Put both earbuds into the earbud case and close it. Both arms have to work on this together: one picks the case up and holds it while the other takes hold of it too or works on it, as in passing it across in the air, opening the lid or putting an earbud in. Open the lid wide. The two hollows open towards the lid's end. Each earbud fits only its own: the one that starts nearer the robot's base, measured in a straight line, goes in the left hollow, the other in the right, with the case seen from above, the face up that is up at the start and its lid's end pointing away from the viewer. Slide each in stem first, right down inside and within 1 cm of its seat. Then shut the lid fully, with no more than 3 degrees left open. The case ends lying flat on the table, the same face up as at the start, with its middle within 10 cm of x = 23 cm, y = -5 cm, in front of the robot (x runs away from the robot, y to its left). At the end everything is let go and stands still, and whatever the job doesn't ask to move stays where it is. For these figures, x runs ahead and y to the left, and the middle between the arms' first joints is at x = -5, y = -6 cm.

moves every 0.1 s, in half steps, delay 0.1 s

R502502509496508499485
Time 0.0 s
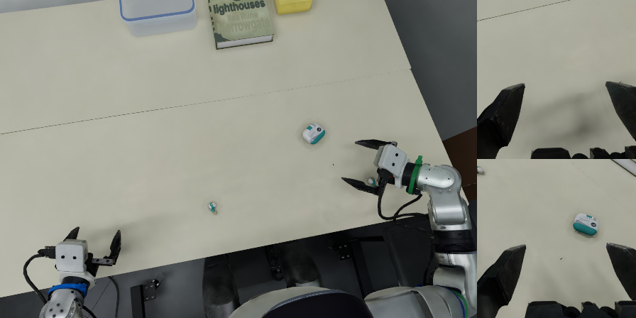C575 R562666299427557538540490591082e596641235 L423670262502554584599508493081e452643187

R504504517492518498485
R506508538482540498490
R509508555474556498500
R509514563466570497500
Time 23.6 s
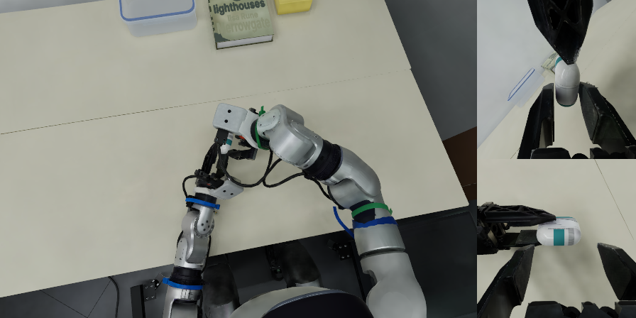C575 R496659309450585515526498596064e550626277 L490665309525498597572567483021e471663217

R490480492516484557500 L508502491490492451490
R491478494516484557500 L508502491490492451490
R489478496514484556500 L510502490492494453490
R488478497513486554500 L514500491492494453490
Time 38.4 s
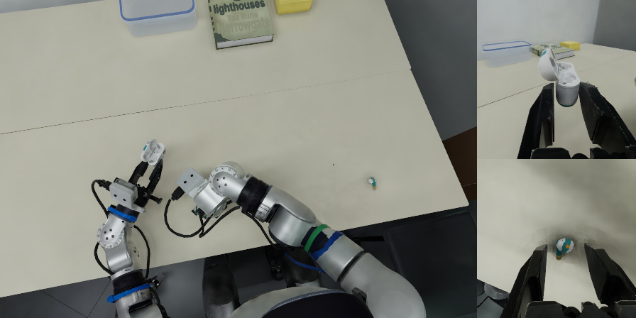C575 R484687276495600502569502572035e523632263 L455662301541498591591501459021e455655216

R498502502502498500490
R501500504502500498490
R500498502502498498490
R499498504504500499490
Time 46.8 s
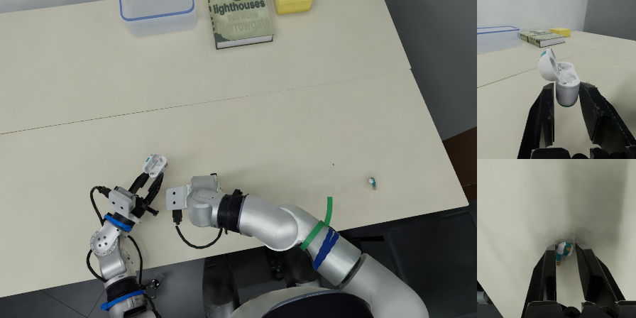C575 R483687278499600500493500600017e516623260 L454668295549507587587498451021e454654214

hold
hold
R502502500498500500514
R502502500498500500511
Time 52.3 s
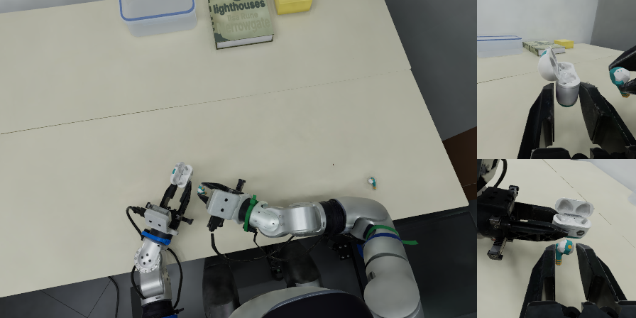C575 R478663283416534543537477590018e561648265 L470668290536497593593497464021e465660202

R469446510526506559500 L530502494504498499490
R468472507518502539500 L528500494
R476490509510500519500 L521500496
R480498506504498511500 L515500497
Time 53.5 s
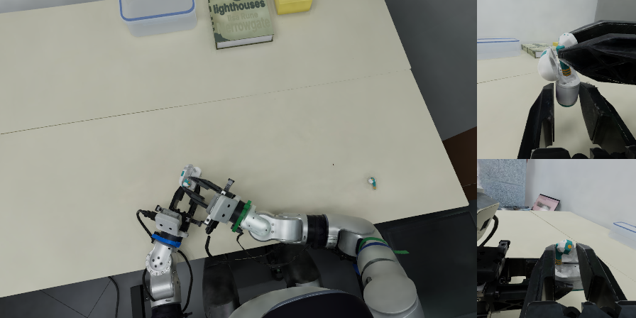C575 R471658285413499549548479585018e558655258 L475668289534494594594497465021e468661200

R500494502
hold
hold
hold
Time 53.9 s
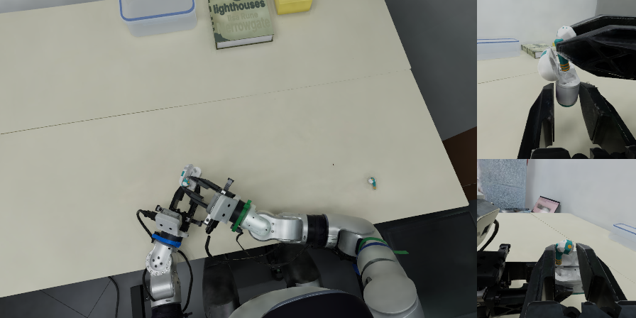C575 R471657286413498549548479585018e558655258 L475668289534494594594497465021e468661200

hold
R500504500
R500506500
R502512502
R502518502
R502516502500500500500
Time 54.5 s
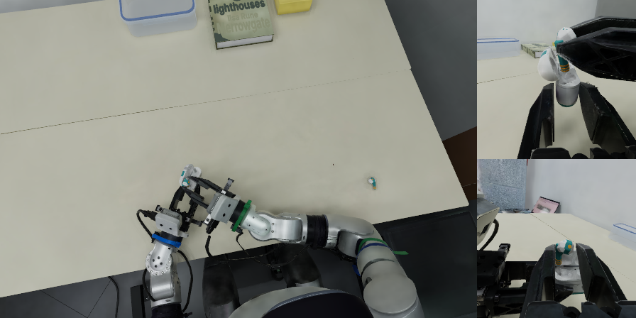C575 R471658286413498549548479585018e558655257 L475668289534494594594497465021e468661200

R502514500
R502512498
R500510498
R498508498
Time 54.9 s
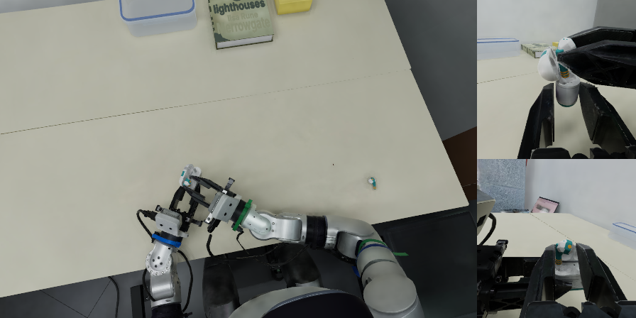C575 R472659286413497549549480585018e558656257 L475668289534494594594497465021e468661200

R498508498
R498506498
R500506498
R500504498
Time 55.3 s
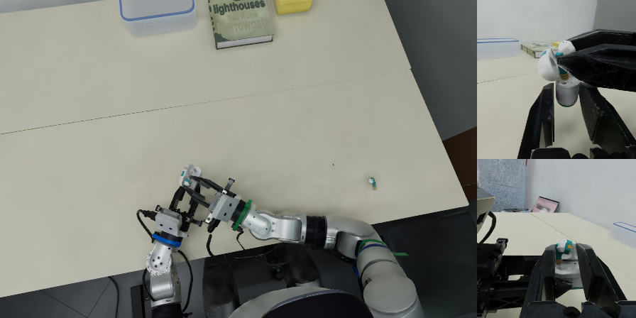C575 R471659286413497549549480585018e558656257 L475668289534494594594497465021e468661200

hold
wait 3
R502504500
R502506500
R502512502500502502500
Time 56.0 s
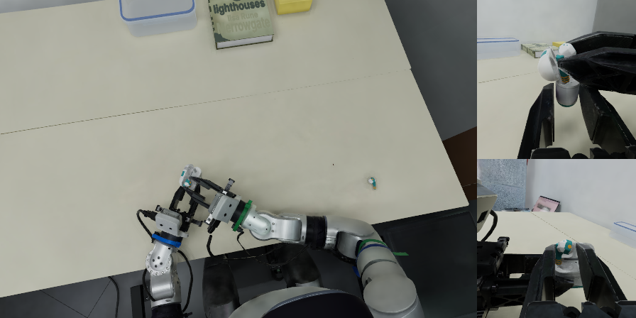C575 R471660286413497549548480585018e558656256 L475668289534495594594497465021e468661200

R503516503
R504518501
R504520501
R504518501
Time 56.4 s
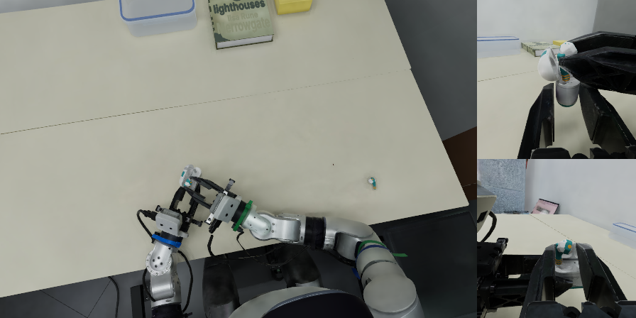C575 R472660286413494549549481585018e558656256 L475669288534496594594497466021e468661200

R502518500
R502518500497502493500 L502496500
R504518501497502493500
R502518500497502493500
R500500500500500500500
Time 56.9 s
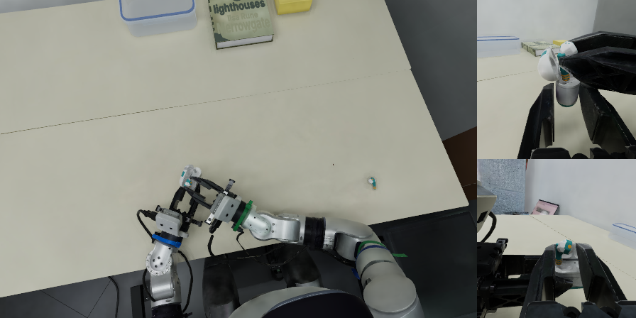C575 R472660286413494549549481585018e558656256 L475669288534496594594497466021e468661200

hold
hold
hold
hold
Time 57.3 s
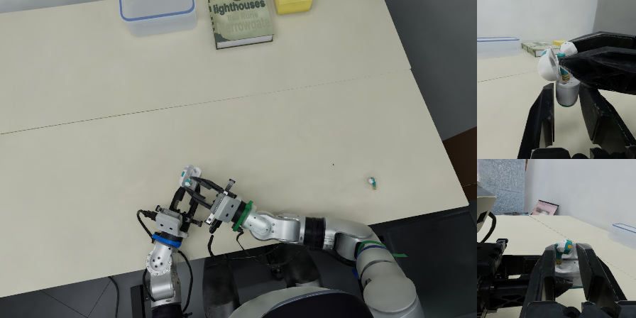C575 R472660286413493549550481585018e558656256 L475669288534495594594498466021e468661200

hold
R500502502495498497500
R499502504491496496500
R497500503485490493500
R497498505479488491500
R499498506477488491500
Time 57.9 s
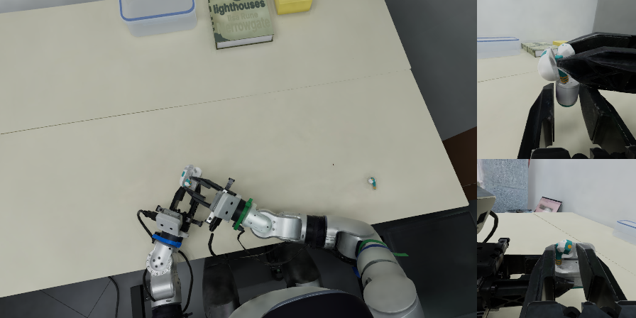C575 R471660286411499546546483587018e559655257 L475669288534495594594497466021e468661200

R499496506475488493500
R499494506479490493500
R497492505483492494500
R497492505490496498500
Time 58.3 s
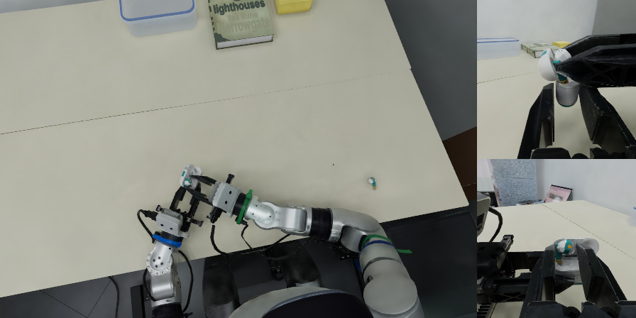C575 R471661287409510539539492592018e560653260 L475668289534495594594498466021e468661200

R497490503
R499490504
R499488504
R499488504
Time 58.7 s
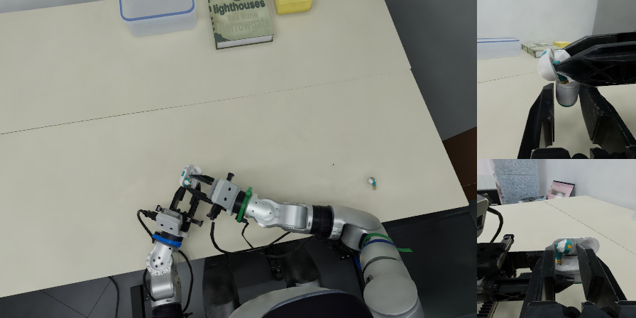C575 R471661287408513538538495593018e560652261 L475668289534495594594498466021e468661200

R499490504
R497490503
R498490502
R500492502
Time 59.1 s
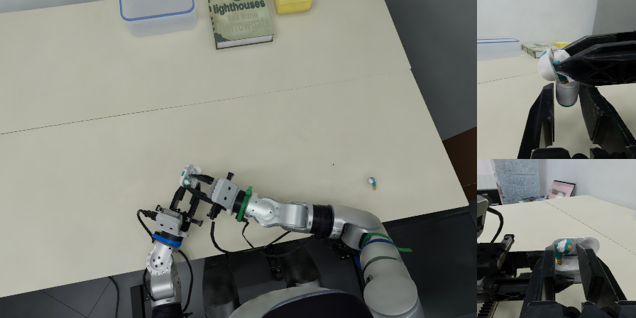C575 R471661287408513538537495593018e560652261 L475668289534494594594498466021e468661200

R500494502
R500494500
R500496500
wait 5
R500502498
R500506498
R501508496
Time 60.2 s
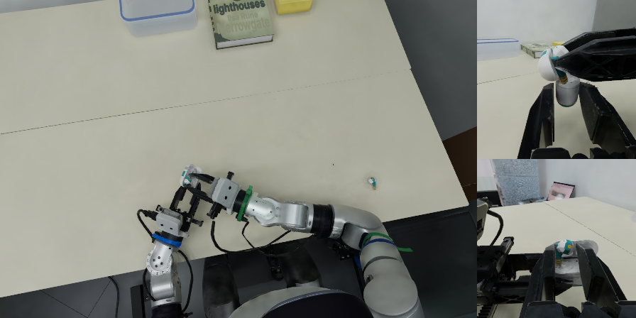C575 R471660287408512538537495593018e560652261 L475668289535495594594498465021e468661200

R501510496
R503514497
R503514497
R501512496
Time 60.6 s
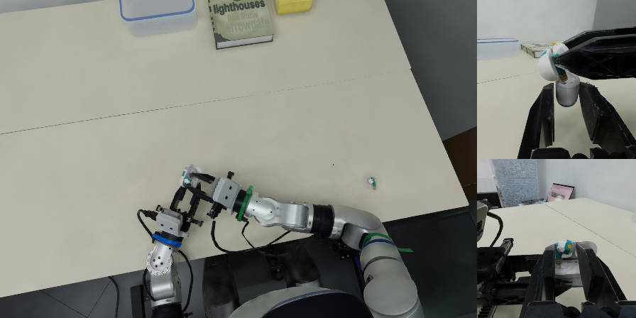C575 R471660287408511538538495592018e560652261 L475668289535495594594498465021e468661200

R503512497
R501512496
R501512496
R500508498
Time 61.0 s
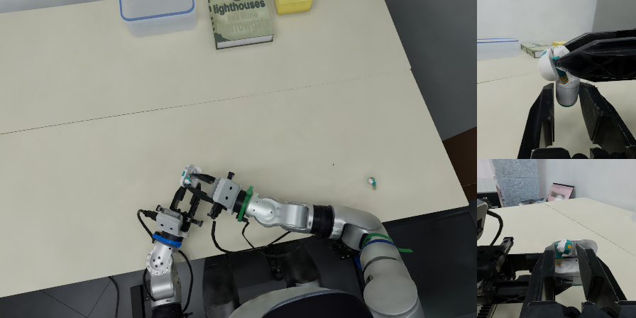C575 R471661287408511538538495592018e560652260 L475668289535495594594498465021e468661200

R500504498
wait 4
R500504498
R500504498
R500506498
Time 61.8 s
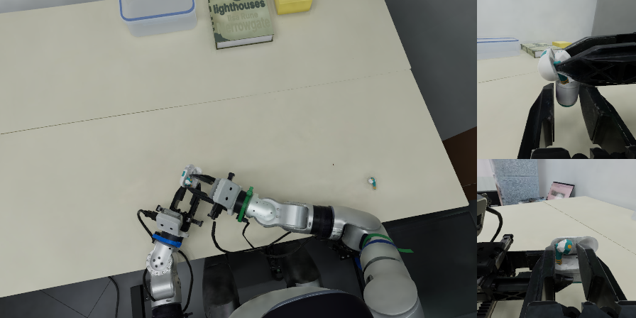C575 R472662287408512538538495592018e560653260 L475668288535495594594498465021e468661200

R500508498
R500508498
R500508498
R500508498
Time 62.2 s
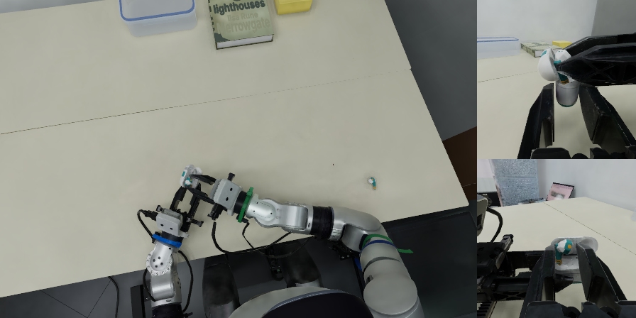C575 R472662287408511538538495592018e560653260 L475669288535495594594497465021e468661200

R500506498
R500508498
R500506498
R500506498
R500506498
R500506498
R500506498
R500500500
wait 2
R500496502 L500496502
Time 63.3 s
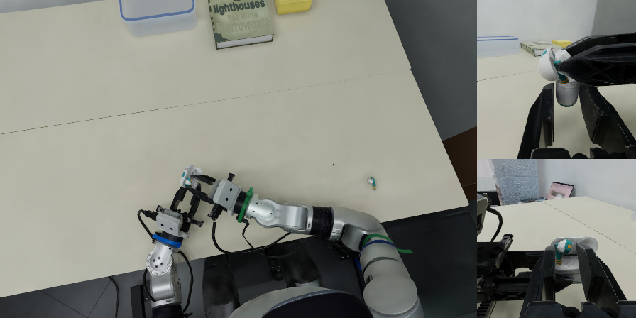C575 R472662287408511538538495592018e560653260 L475669288535496594594497465021e468661200

R500494502
R502492502 L500496502
R500492502
R500494502
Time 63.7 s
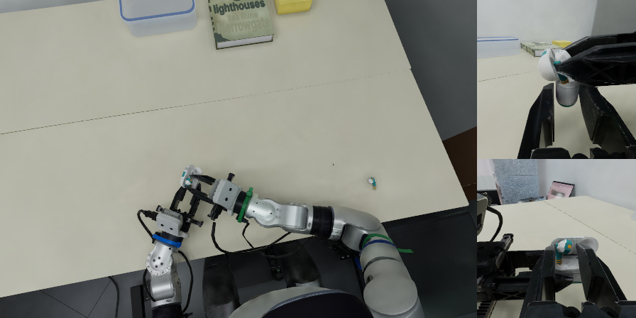C575 R472662287408512538538494592018e560653260 L475669288535495594594497465021e468661200

R500496502
R500496502
R500496502502500502514
R500496502502500502505
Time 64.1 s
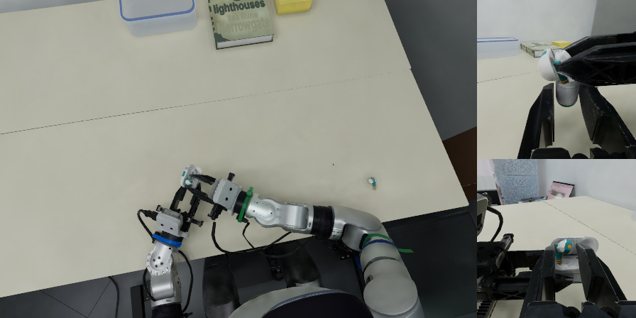C575 R472662287408512538538495592020e560653260 L475668289535495594594498465021e468661200

R501498504
R501500504
R503500505 L498504498
R501500504 L500504498
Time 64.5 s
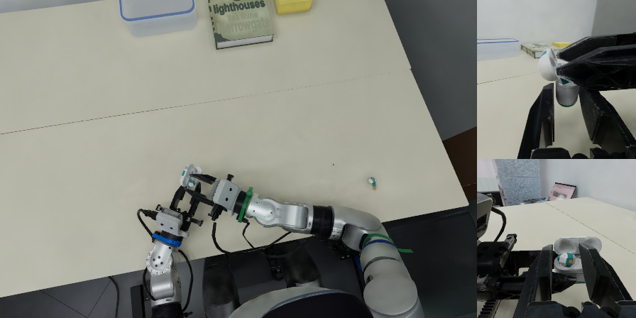C575 R471661286408511537536495593024e560653260 L475668289535495594594498465021e468661200

hold
hold
hold
hold
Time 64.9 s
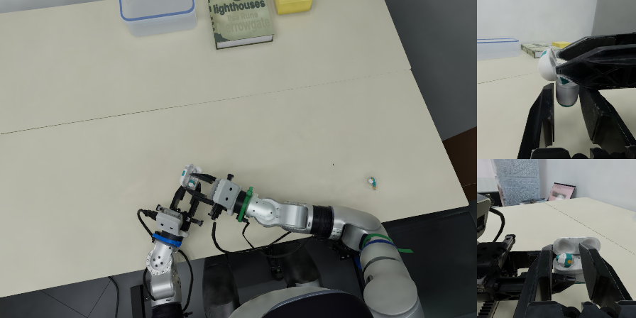C575 R471661287408511538537495593024e561652260 L475668289534495594594498465021e468661200

hold
R506494499
R511488496
R538480494497498487500
R561476493491494476500
R592478493486486452500
R606484494481482435500
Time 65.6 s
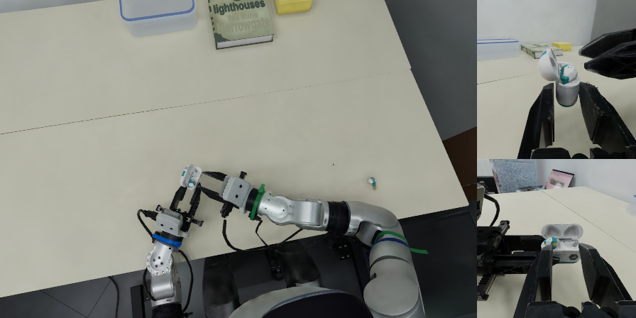C575 R481661288411525537536491593024e568647263 L475668289535494594594498465021e468661200

R619496491474482421509
R626506486467484417509
R637516489459496415506
R643520492457508417500
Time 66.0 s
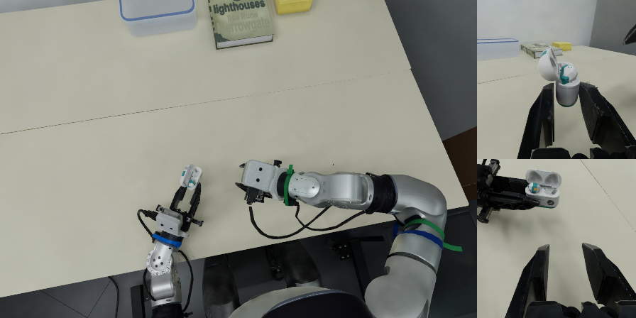C575 R502661290431568526523487596032e577627270 L475668289535494594594498465021e468661200

R648526497454522420500
R653528500451530422500
R657532501451546432500
R655532503454558439500
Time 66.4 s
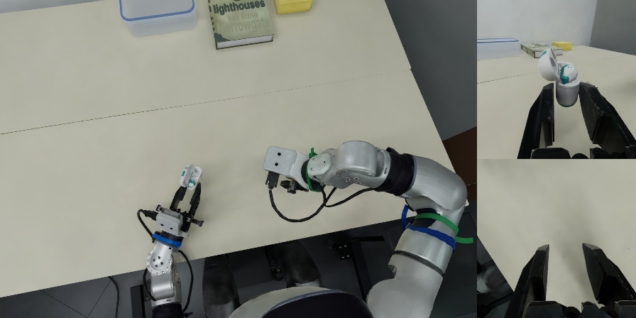C575 R528666290474596511531498595032e576615273 L475668289535495594594498465021e468661200

R651534502456568449500
R648530507461574455500
R643534510468582467500
R646540515477590475500
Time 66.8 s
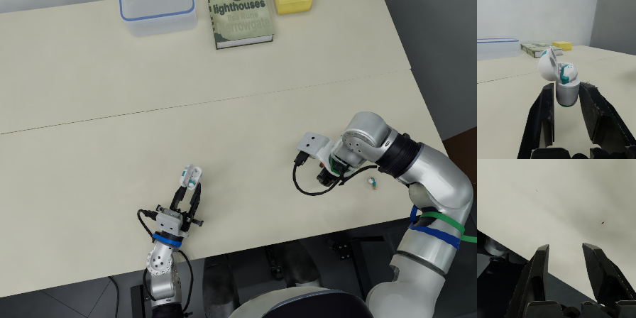C575 R554672290505599488565506575032e576612273 L475668289535495594594498465021e468661200

R640542516483594484500
R637540519489592485500
R608530519494570489500
R583520516498550489500
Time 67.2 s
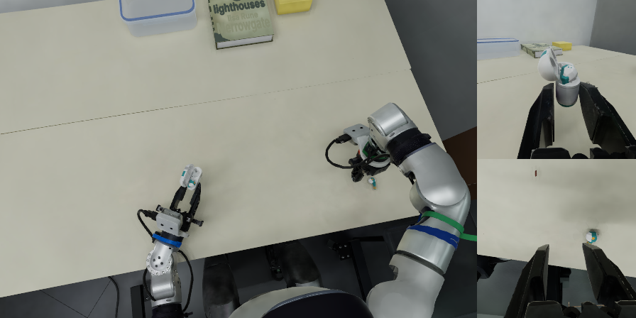C575 R575679292504596471595505532032e575615273 L475668289535495594594498465021e468661200

R551506511502526492500
R533498509503512495500
R519494506503504497500
R515496505
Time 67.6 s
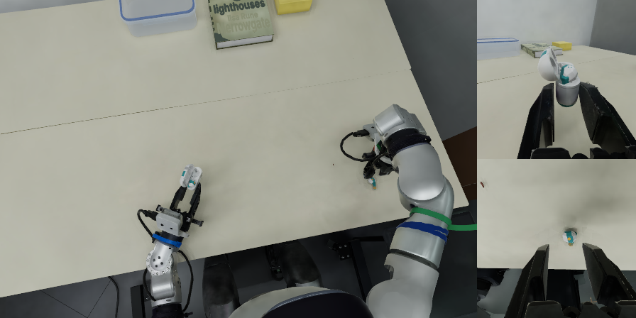C575 R582681293502595469599503516032e572618275 L475668289535495594594498465021e468661200

R511496506
R509496506
R507496504
R505498503
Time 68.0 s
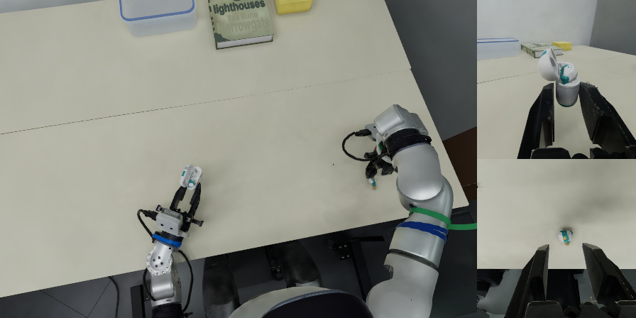C575 R583681293503595469599502516032e572619275 L475668289535495594594498465021e468661200

R503498503
R499498504
hold
hold
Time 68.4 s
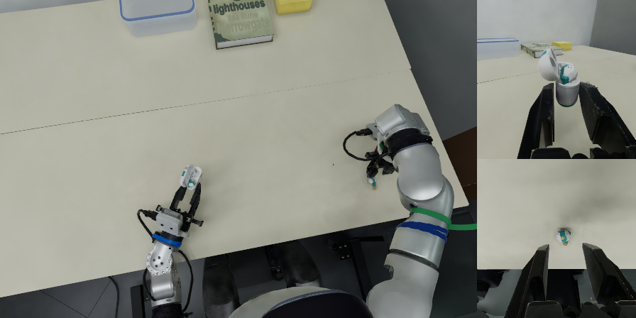C575 R584681293503595470599502516032e572618275 L475668289535495594594498465021e468661200

hold
hold
R500504498500504500500
R501508496502506500500
R500516492502512500500
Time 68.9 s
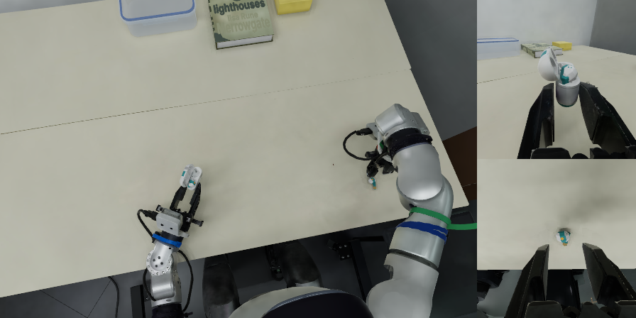C575 R584681294504595470599501515032e572619275 L475668289535495594594498465021e468661200

R495524487502514502500
R494522489502512502500
R493518492502510502500
R495516495502508502500
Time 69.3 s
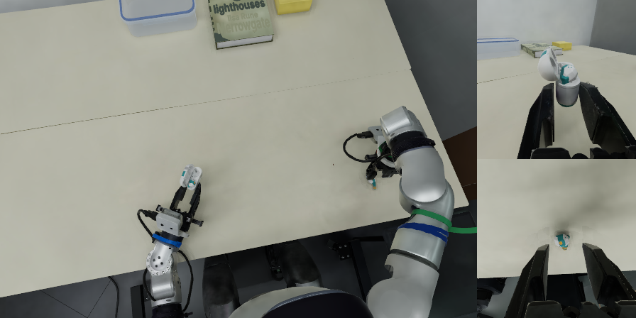C575 R584684292503596471600500509032e573620274 L475668289535495594594498465021e468661200

R495518493500506502500
R493518492
R495518493
R495516493
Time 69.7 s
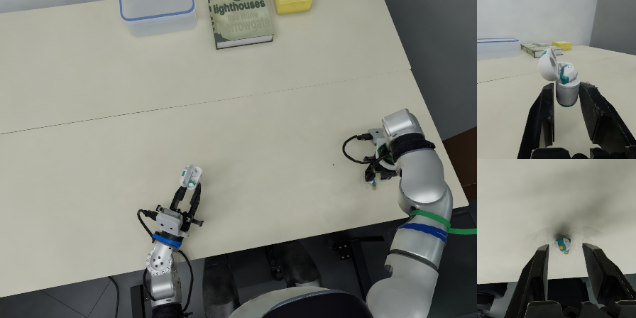C575 R585686291503596472600499507032e574622274 L475668289535495594594498465021e468661200

R495512495499502504495
R495506497499502504495
R498504498500502502490
R499504496500502502490
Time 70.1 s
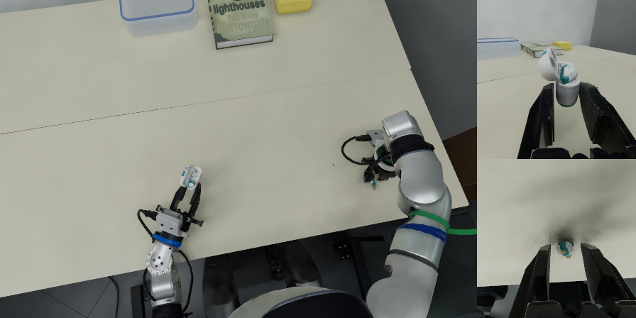C575 R584688291502596472600500506027e574622273 L475668289535495594594498465021e468661200

R499504496500500502490
R498502498500500502490
R498502498500500502491
R498502500500500500492
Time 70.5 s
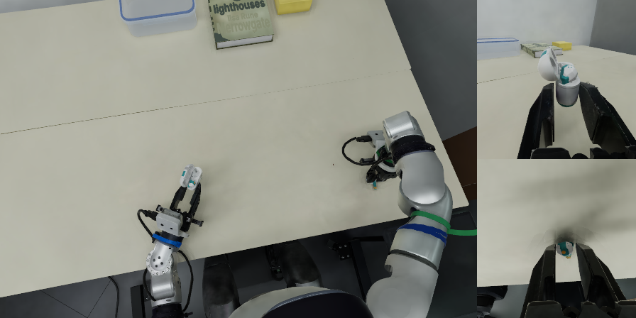C575 R584688291501596472600500506018e574622273 L475668289535495594594498465021e468661200

R498502500500500500495
R498502500500500500505
hold
hold
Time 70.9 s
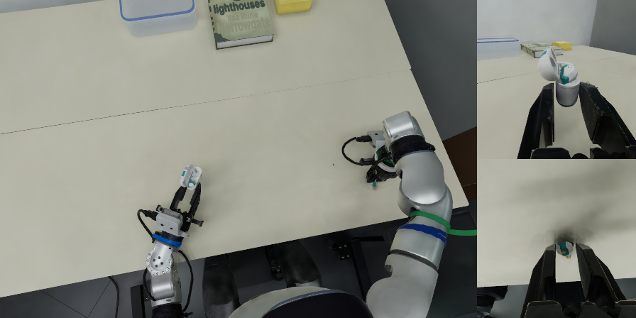C575 R584688291502596472600500506018e574622273 L475668289535495594594498465021e468661200

hold
hold
R500494498 L504498501
R500488498 L508500502
R491472502505498505500 L512498503500504502490
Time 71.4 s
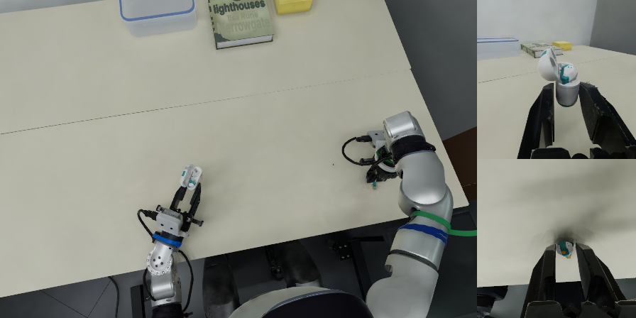C575 R584688291501596472600501506018e575622273 L475668289534495594594497465021e468661200

R485458505509494508500 L514498503
R445446517529482525500 L515496505500506502490
R413444524545470538500 L515494505
R374438532560460554500 L521494507499506504490
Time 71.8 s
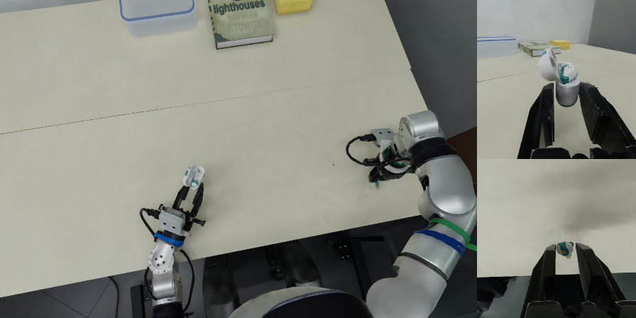C575 R583682291497598480599505510018e583617268 L477669289536496593593497464021e468661200

R346436538567454558500 L523496509499506504490
R335434534569454558500 L530496511499510506490
R330432531569456558500 L532496511499510506490
R329432526567458558500 L535496510499510506490
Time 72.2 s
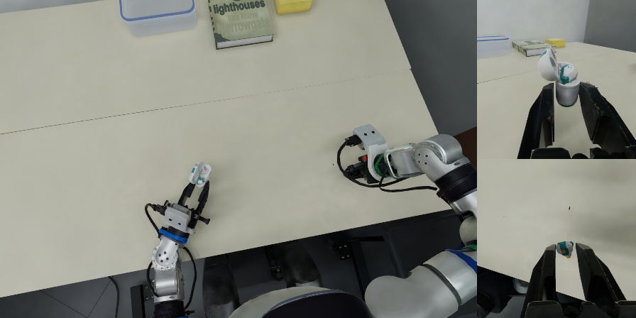C575 R561674294469594510589525538018e593612257 L481669290540498592592499460021e468661202

R331430523564460553500 L532494511499510506490
R338432520563464548500 L530494511499510506490
R340432519562466546500 L529496508499510506490
R344438513558468543500 L523496507499508504490
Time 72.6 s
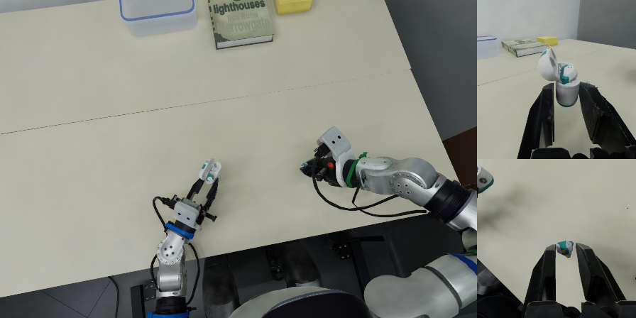C575 R533666296438573528568533566018e594615256 L486668292545501589589501455021e467661204

R346438512557470541500 L519496506499506504490
R359444510552474536500 L515494505
R369450511548478533500 L515494505502504502490
R399472515536486522500 L515494505502504502490
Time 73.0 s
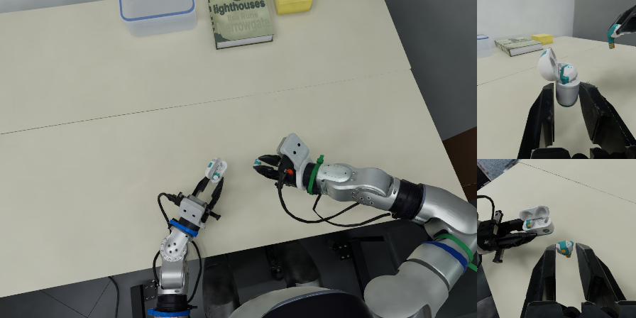C575 R506658296417546531547526584018e587627263 L489669292548503588588502452021e467661205

R422488518526492514500 L517494508502504502490
R455496519515498505500 L511496504
R472496514509500504500 L507492504
R488490510508500502500 L503492503
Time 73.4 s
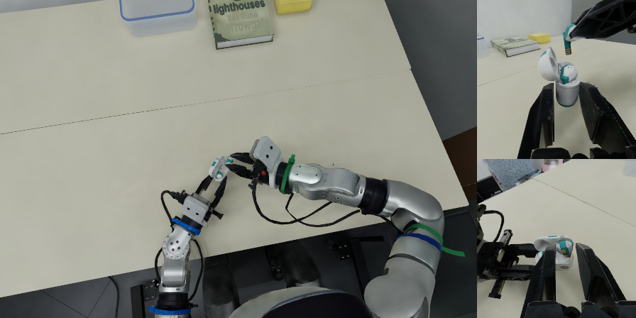C575 R494658297412537531541520589018e578634267 L490669293549504587587503451021e467662206

R490484506507500504500 L503494503
R493482505507500504500 L503494503
R493480505505500503500 L503494503
R493482503505500503500 L502494502
